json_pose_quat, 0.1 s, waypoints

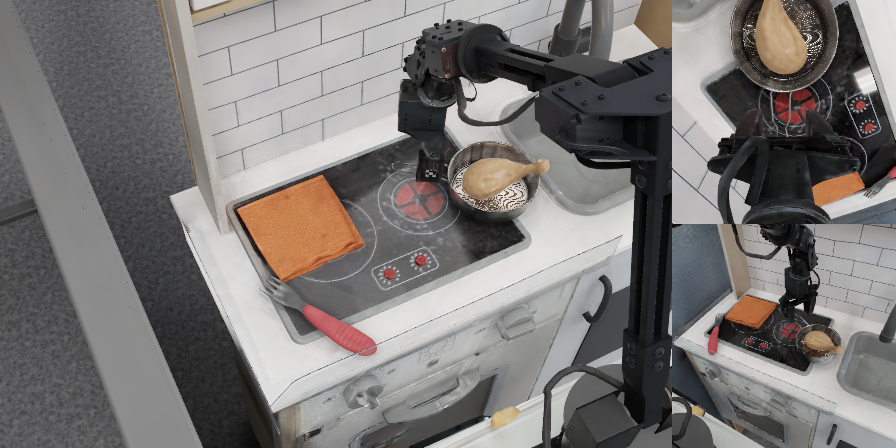R 346 -3 63, 0 0 -100, -89 46 0, 45. Camera -158 331 766, 53 -24 -81, -41 -91 0
{"arm": {"position": [0.346, -0.003, 0.063], "rotation": [0.001, 0.520, -0.854, -0.002], "gripper": 0.045}}

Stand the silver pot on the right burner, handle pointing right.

{"arm": {"position": [0.346, -0.008, 0.058], "rotation": [0.001, 0.534, -0.845, -0.002], "gripper": 0.044}}
